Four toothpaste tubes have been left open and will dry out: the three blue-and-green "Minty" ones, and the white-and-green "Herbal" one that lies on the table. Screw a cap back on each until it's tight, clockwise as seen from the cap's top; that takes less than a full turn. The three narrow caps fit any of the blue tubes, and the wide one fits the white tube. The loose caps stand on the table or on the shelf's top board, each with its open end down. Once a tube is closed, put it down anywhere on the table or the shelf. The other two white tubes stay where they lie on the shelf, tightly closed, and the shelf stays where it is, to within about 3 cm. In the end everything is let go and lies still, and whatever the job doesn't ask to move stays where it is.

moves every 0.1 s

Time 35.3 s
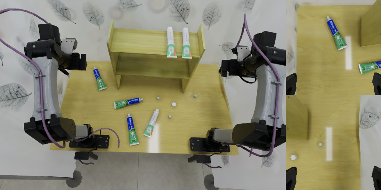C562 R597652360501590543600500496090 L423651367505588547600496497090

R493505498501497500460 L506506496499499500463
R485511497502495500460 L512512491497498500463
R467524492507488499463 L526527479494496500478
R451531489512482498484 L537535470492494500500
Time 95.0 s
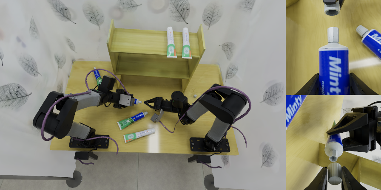C562 R503704344408527528468406486016 L484710350574566514483538409034

R502503500
R502503500499501499490
R502503500
R502503500499500499504
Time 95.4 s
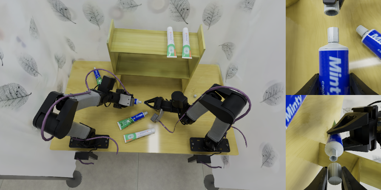C562 R503704344408527528468406486016 L484710350574566514483538409034

R502503500
R501503500499500499490
R499503500499500500490
R496503500499500501504
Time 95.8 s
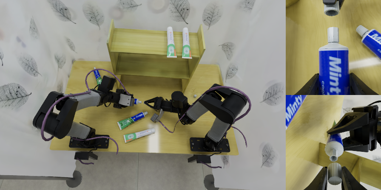C562 R503704344408527528468406486016 L484710350574566514483538409034

R494504502499500502500
R491502503500500503490
R491497504501500503490
R492492505502500504504
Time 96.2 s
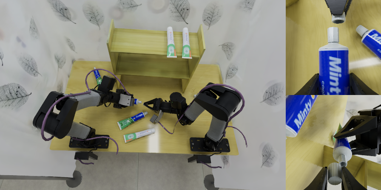C562 R502707343408529527467406488016 L484710350574566514483538409034

R494490505503500504500
R495491504502500503490
R496493503502500503490
R496494503501500502504
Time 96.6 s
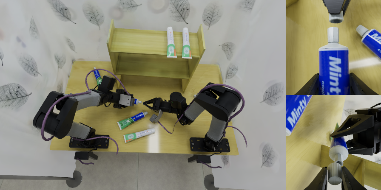C562 R501706344408527528469406487016 L484710350574566514483538409034

R496495503
R497497502501500501490
hold
R500501499500500500504
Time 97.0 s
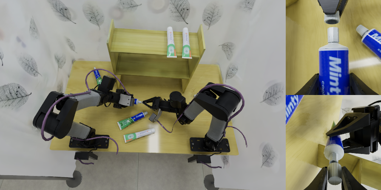C562 R500705344407525528470406486016 L484710350573566514483538409034

hold
R500501500500500500490
hold
R499501500500500501504
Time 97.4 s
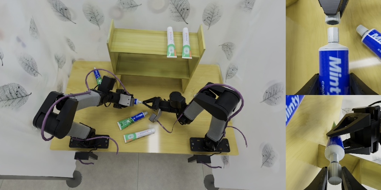C562 R500705344407525528470406486016 L484710350573566514483538409034

R497501501
R495501502500500502490
R493500502
R492499503
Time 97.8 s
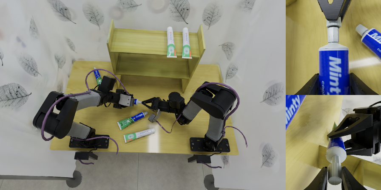C562 R499706345407524528471405486016 L484711350573567514483537409034

R491499503501500501504
R491501504
R490502504500500500490
R489502504
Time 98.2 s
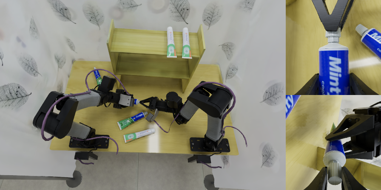C562 R496706345407524528471405486016 L484711350573567514483537409034

R489502504
R492501503500500500504
R494500501 L502498499
R495499500500499500490 L503498499
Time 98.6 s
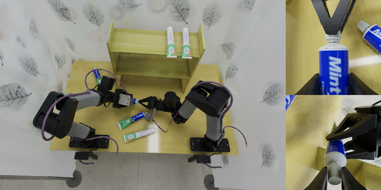C562 R495707347407524529471405486016 L483711351572568515485537408034

R496499499 L503497498
R496499499493501502504 L503497498
R496499499486503504490 L503497498
R496499500473507508494 L503497499
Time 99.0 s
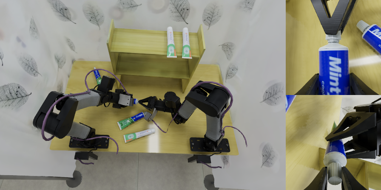C562 R495707346407524529473404494016 L483711350572568515485537408034

R496498500462510512494 L503497499
R496498500455512514494 L503497500
R496498501451513515490 L504497500
R496497500449513515490 L504496500
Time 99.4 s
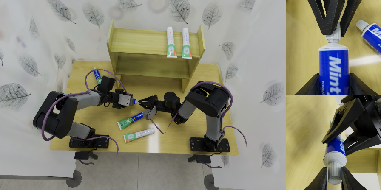C562 R494707346408525530486407535016 L482712350572568515484537408034

R496497500448513516504 L504496500
R497497500447514516500 L504496500
R498497500447514516490 L504496500
R498497500447514515490 L503496500
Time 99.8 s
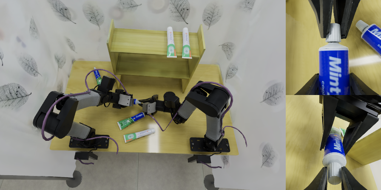C562 R494707346408526530506435576016 L483711350572568515484537408034

R498497500447514515504 L503496500
R498497501447514515500 L502497501
R498497501446514515490 L502497501
R498497501446514515490 L502497501
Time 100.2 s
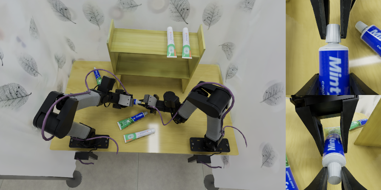C562 R494707345408527529525480595016 L483711350572568514484537408034

R498497501446514515504 L502497501
R498497501446514515500 L502497502
R498498502445514516490 L502497502
R498497502445514516490 L502497502
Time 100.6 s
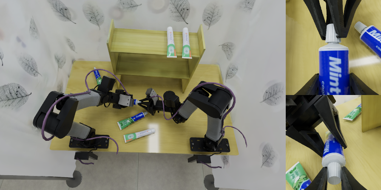C562 R494706345408528528536530588016 L483711350572568514484536408034

R498497503445514516504 L502497503
R498497503444515516500 L501497503
R499497503443515516490 L502497504
R500497503443515516490 L502497504
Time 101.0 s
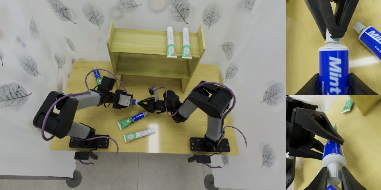C562 R494706345408529526539571558016 L483712349572568513484535408034

R501497503443516516490 L502497504
R501497503441516517490 L501497504503500499490
R501497502441516517504 L501497505503500499490
R501497502442516517500 L501497505503499499490
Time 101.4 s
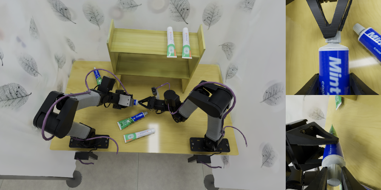C562 R494706346407529525532594510016 L483711349573567513484535408034

R501497502442516517500 L501497505503499499490
R501497501446514516490 L500498504
R500498499450513515490 L500499503
R500498498463509511504 L499499502
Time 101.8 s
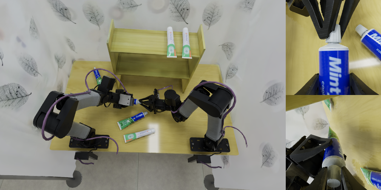C562 R495706348407528525518591464016 L483711350573566513485535407034

R499498498475505508500 L499500502
R499498497485502505500 L499500502503501501490
R499498497490501504500 L499500502503501501490
R499498497494500503500
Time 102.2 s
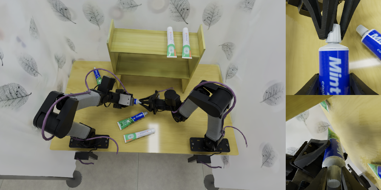C562 R495706348407528525513586450016 L484711350574566514485535408034

R499498497496499502500
R499498497497499502500
R499498497498499502500
R499498497498499501500
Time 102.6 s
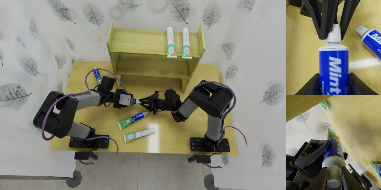C562 R495706348407528525512585449015 L484711350574566514485536408034

R499498497
R499498497
R499498497
R499498497
R499499497498499501519
R499498497498499501519
R502498496499498501514 L498501500
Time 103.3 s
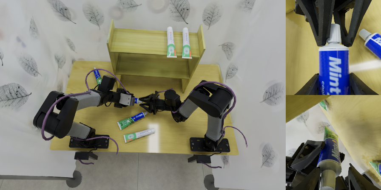C562 R495706348407528525511584447033 L485709351576564514484540410034

R505497496 L493507499498498504490
R513495494 L485509501497497504490
R522493492 L478511503497497504490
R545494491504500493500 L468517507488484507490
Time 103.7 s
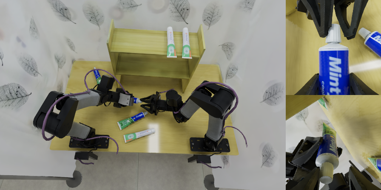C562 R498704346407528524511584446034 L484709351576563515484541410034

R565499492507501485500 L459523511480471511490
R579510494509502476500 L456529511472461513490
R583520496510502470500 L453534510466454515490
R586533495507502463500 L455538510465453514490
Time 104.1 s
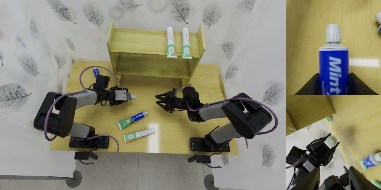C562 R520699349414538536520587456034 L475713356567570524510524403034

R589543492503502459500 L456541510465453513490
R591546489498499455500 L464542506471462511490
R591545489494497454500 L470541501476470510490
R587537494489489452500 L477533498484480508490
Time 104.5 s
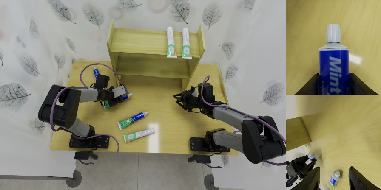C562 R548707354438565544548576455034 L469721359556579524537502407034

R585531497485483452500 L481527498489486507490
R575527501479475453500 L483520498493490507490
R568524501475471455500 L484517496494491507490
R554520502474470459500 L484516494494492507490
